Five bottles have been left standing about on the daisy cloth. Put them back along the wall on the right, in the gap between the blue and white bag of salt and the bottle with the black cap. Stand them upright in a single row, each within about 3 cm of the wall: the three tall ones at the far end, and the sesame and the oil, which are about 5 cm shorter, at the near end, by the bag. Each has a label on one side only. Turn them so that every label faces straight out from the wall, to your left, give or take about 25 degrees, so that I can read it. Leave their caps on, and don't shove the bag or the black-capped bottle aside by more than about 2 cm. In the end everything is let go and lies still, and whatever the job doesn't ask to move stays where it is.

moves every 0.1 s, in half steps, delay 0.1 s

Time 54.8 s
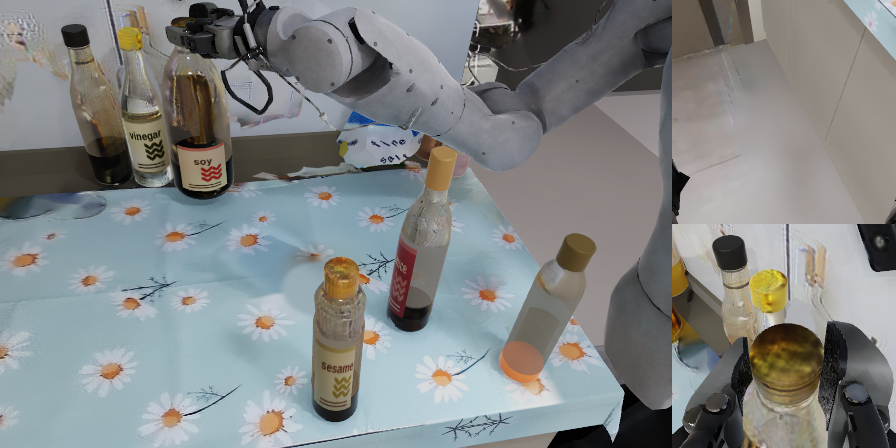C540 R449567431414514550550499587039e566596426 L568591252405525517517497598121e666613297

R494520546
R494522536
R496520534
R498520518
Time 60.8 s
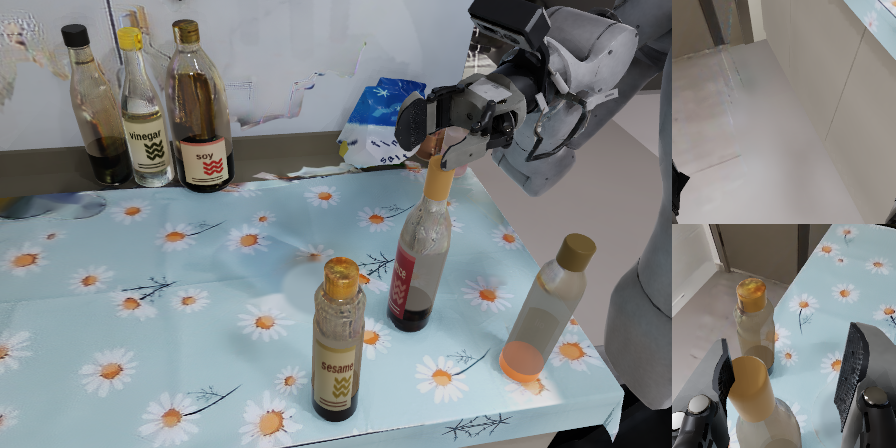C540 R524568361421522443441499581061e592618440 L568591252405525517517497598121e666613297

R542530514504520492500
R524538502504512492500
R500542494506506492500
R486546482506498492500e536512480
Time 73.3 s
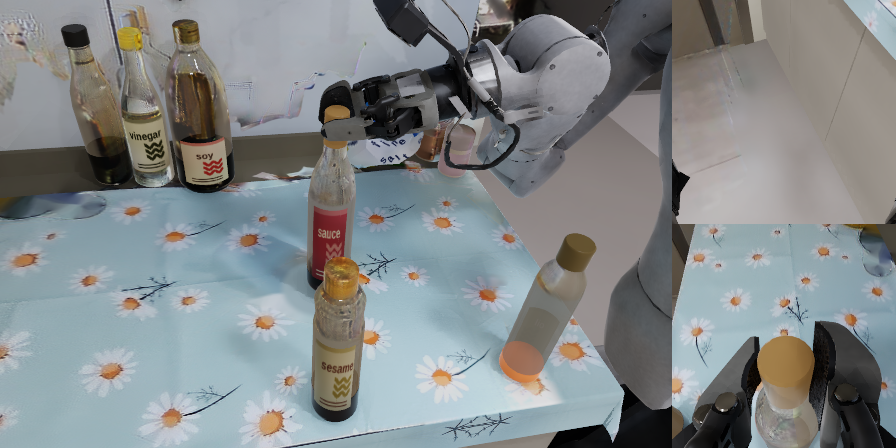C540 R500571377405528484483498599027e583612433 L568591252405525517517497598121e666613297

R511494636498466504490
R493486630500470506490
R479484614500476506490
R471484588500480504490
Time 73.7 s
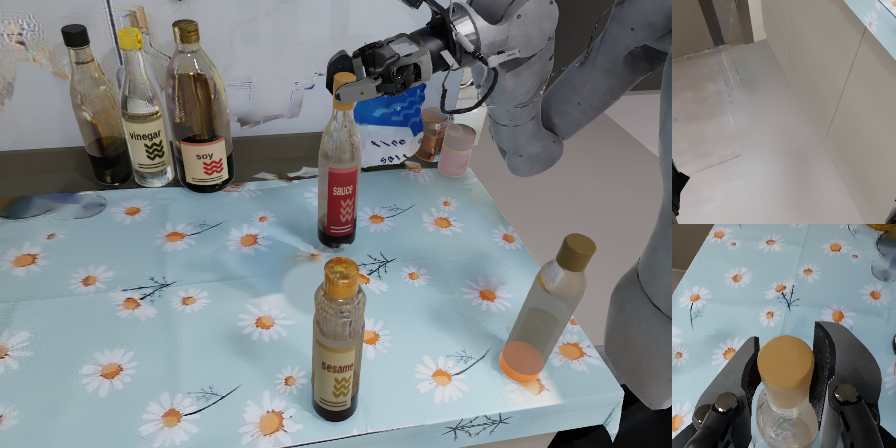C540 R501571399413528459457500590027e592616455 L568591252405525517517497598121e666613297

R465488572500482502490e499478562
R472500546498488502490e504484550
R482514532
R494520510
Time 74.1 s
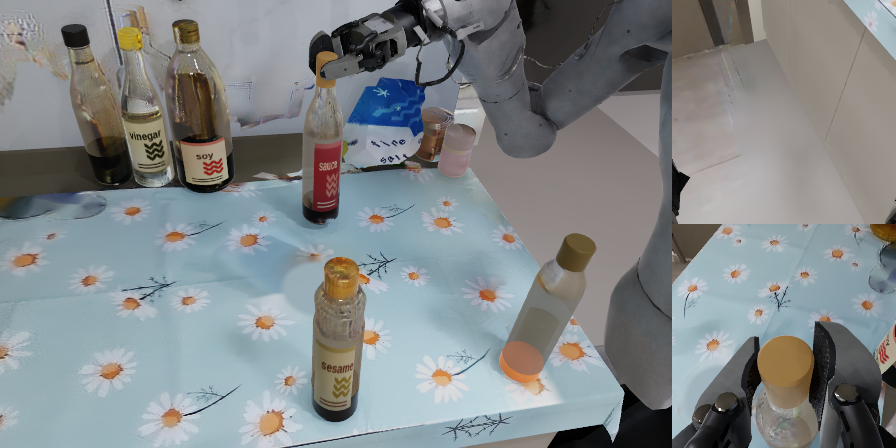C540 R496571410419527449447500585027e594614465 L568591252405525517517497598121e666613297

R498516502
hold
hold
hold
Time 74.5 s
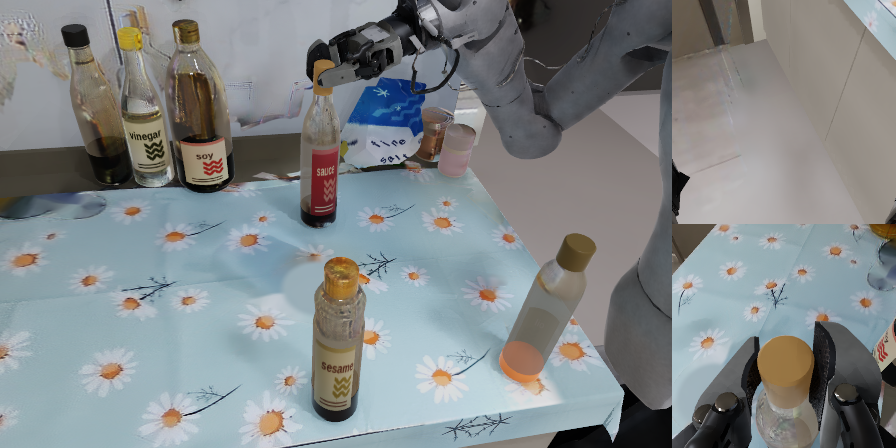C540 R496574411418527449447500585027e596615466 L568591252405525517517497598121e666613297

hold
R502500502500498500535
R502500502500498500535
R500500502500506500530
R500502502500512502511
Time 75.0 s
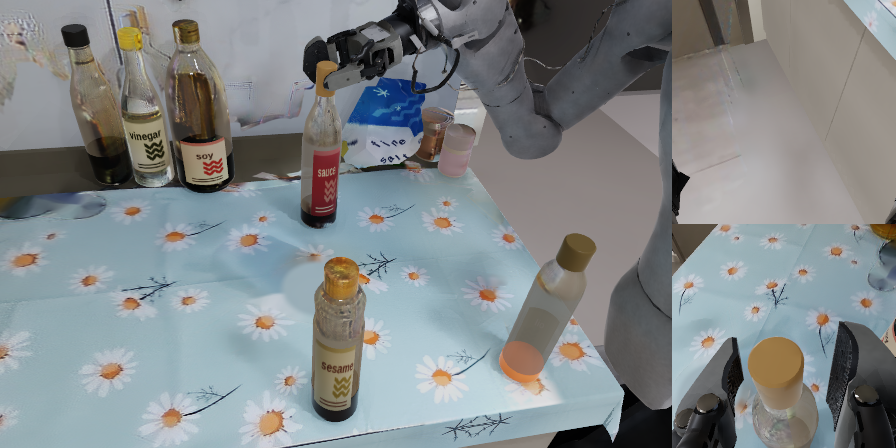C540 R496574412418526449447500585055e597615465 L568591252405525517517497598121e666613297

R504504496500524502500
R506508498500538502500
R512508492498544502500
R514508490498546500500
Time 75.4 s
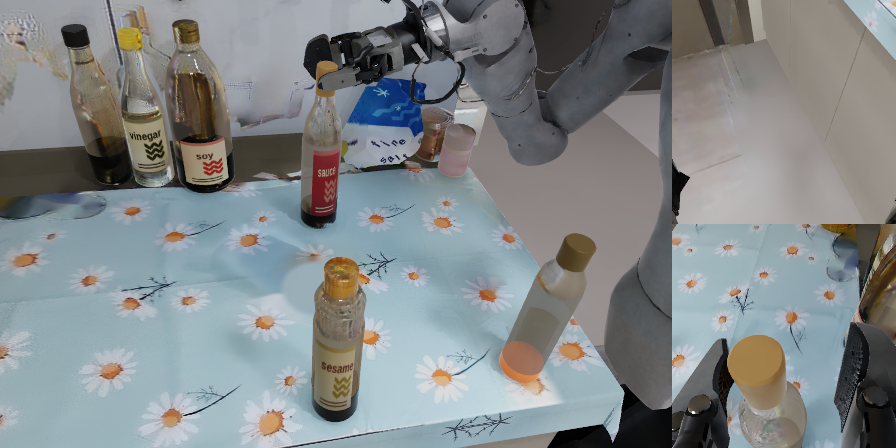C540 R495575415407525472470498596061e597616462 L568591252405525517517497598121e666613297

R510502488500546498500
R504492486500546500500
R498490484498540500500
R496492482498532498500
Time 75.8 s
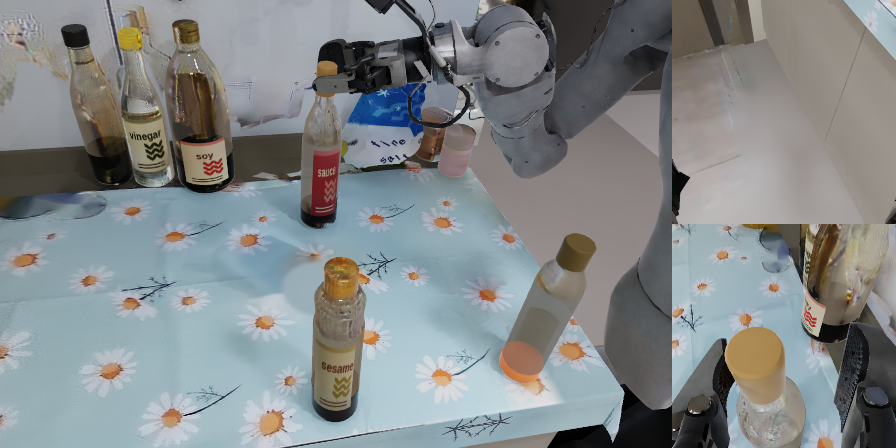C540 R496575416404525508508498600061e593617451 L568591252405525517517497598121e666613297

R496492486498520498500e495504412
R498494488498510498500e513508420
R500502492496504498500
R500504496
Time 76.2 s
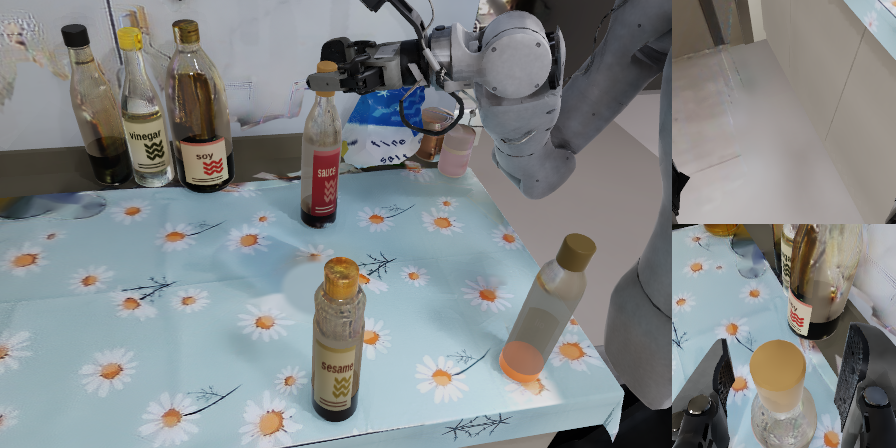C540 R496574415406526521522499598061e591617438 L568591252405525517517497598121e666613297

hold
hold
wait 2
R500502500500500498460
R500500500500500498460
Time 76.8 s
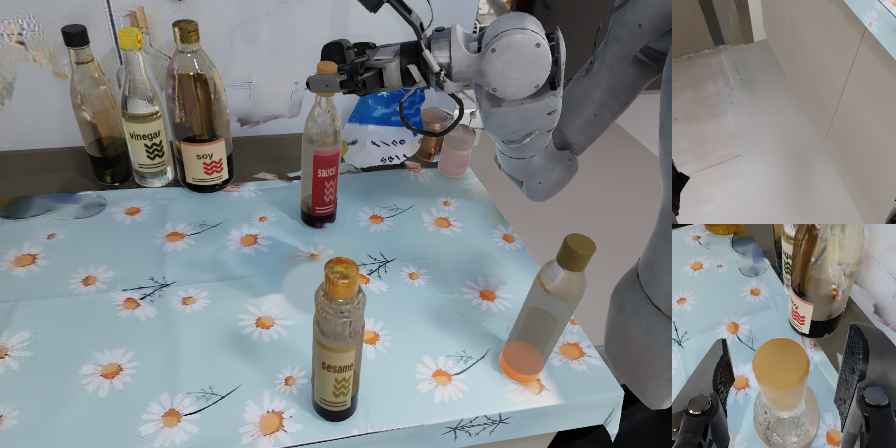C540 R496574414406526521522499598055e591617436 L568591252405525517517497598121e666613297

R500500500500500500460
R498498500500500500469
R498498500500500500473
R500498500500500500473
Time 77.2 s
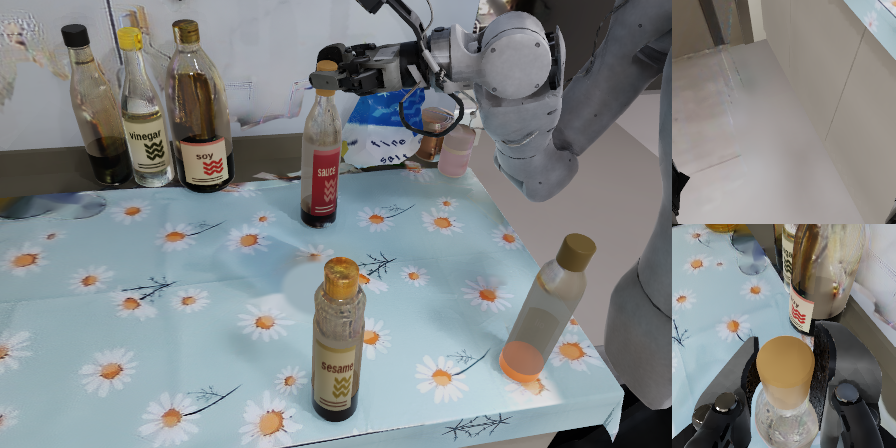C540 R496574414406527521522499598028e591617436 L568591252405525517517497598121e666613297

R500498500500500500473
R500484500
R500470500
R488464508500504504490e496492450
R478466514500506504490e501492440
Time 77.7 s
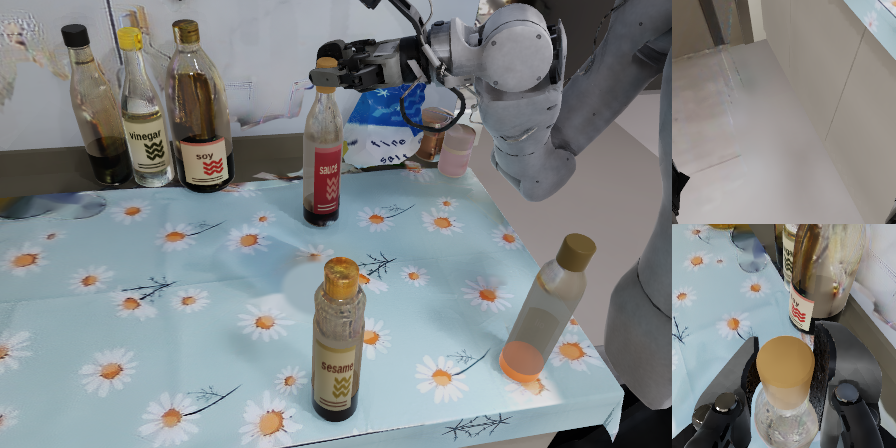C540 R495572415406528522522498598028e589616434 L568591252405525517517497598121e666613297

R458484524496510502490
R440488535498514502490
R422488549500520502490e470472460
R411488555500522502490e464466452
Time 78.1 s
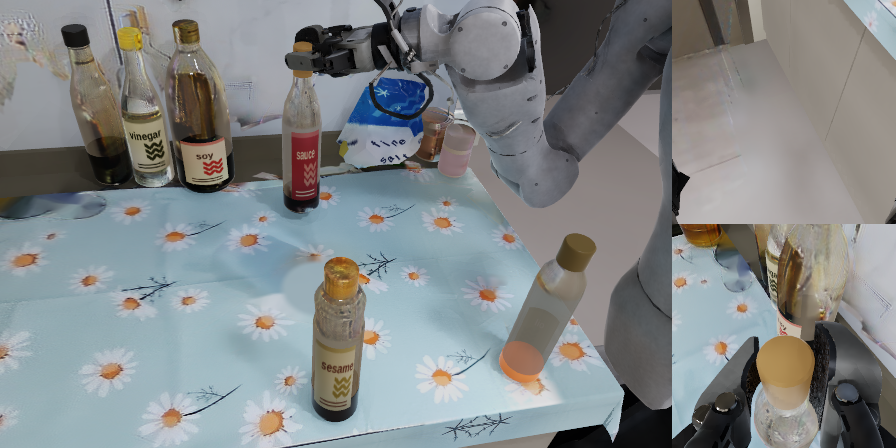C540 R486570420408528529530498595028e586613427 L568591252405525517517497598121e666613297

R420492545498518502490
R432492539498516502490
R454490536500510504490
R472490536502506502490e488488496
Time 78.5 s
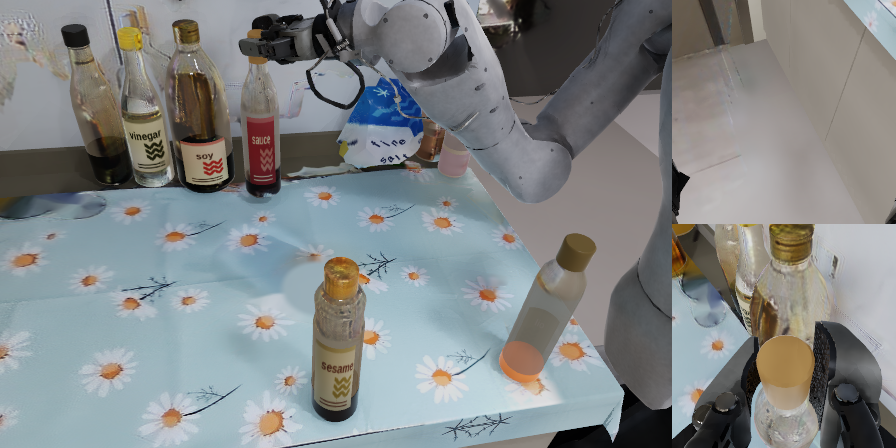C540 R471570429413528540541499591028e580608422 L568591252405525517517497598121e666613297

R486492532e498496494
R492494524
R496492512
R500490506
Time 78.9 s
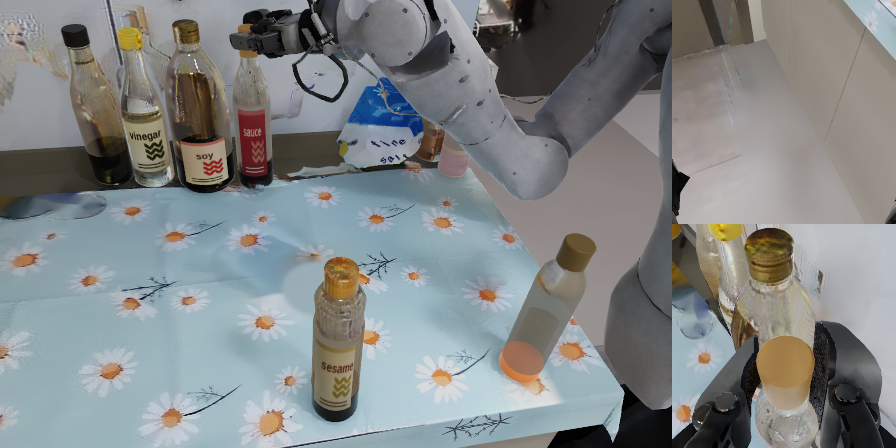C540 R468571435414528542543498590028e578607421 L568591252405525517517497598121e666613297

R500490502
R500490500
R500490500
R500490500
R500492500
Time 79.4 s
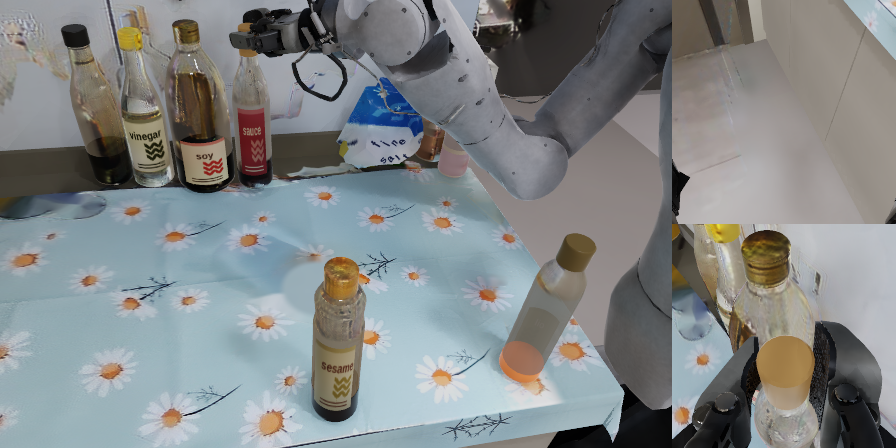C540 R468571435413528542543498590028e578607422 L568591252405525517517497598121e666613297

R500492500
R500494500
R500496500
hold
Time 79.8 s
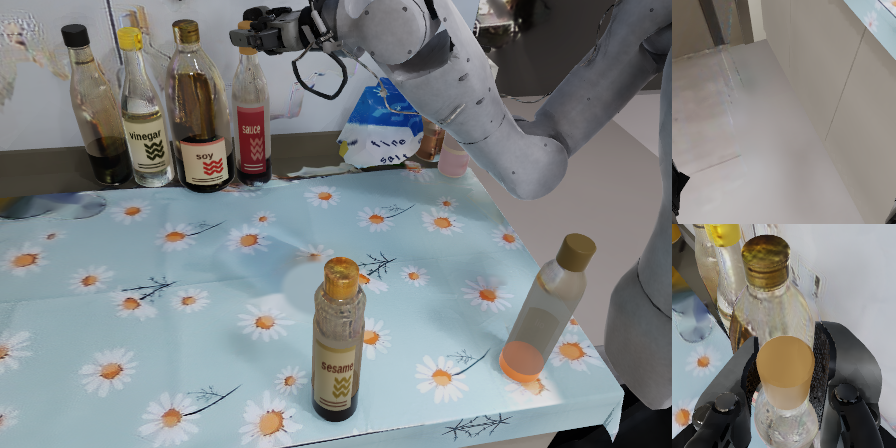C540 R468570435413527542543498590028e578607422 L568591252405525517517497598121e666613297

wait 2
R498500508
R496502516
R492508538
R487512556
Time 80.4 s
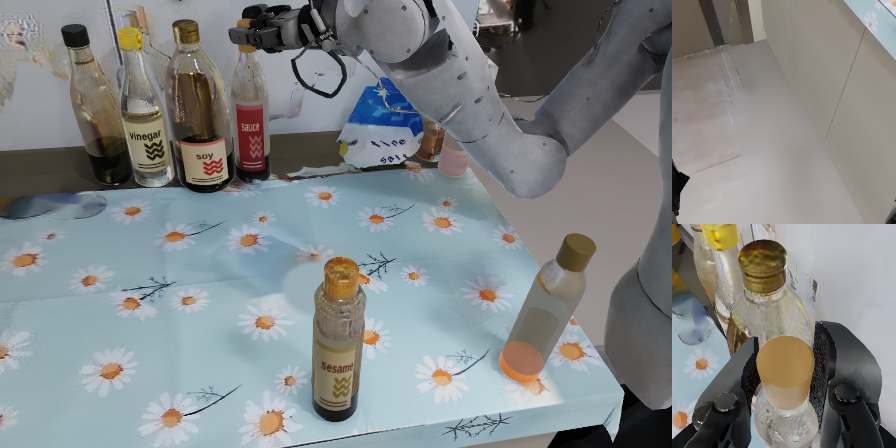C540 R467570437413527541542498591028e578607423 L568591252405525517517497598121e666613297

R489518560
R490520552
R496524528
R500524512
